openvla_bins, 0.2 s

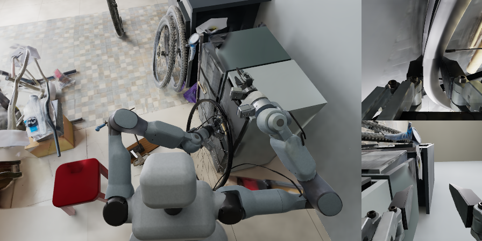R 249 -209 913, -24 -73 64, -5 -65 -76, 46. L 256 -14 1184, 69 -43 58, -29 57 77, 19. Camera 1574, -2 -54 -84

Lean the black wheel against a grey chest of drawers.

128 128 128 128 128 128 117 128 128 128 128 128 128 0
